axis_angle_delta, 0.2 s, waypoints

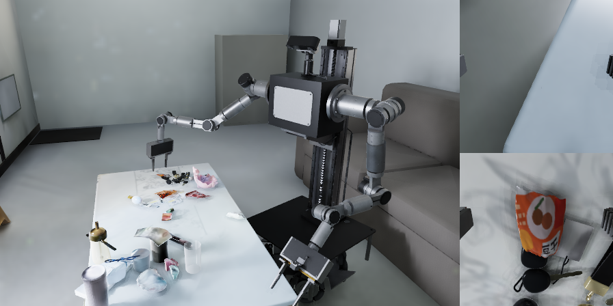R 425 -804 58, 2 -16 -99, -100 -9 -1, 81. L 585 382 33, 73 -1 -69, 2 -100 4, 92. Base. Camera 1289 991 862, -58 -74 -34, -79 62 0

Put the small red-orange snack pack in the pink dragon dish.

right gripper: 7.9
left position: 0.0 0.0 0.0
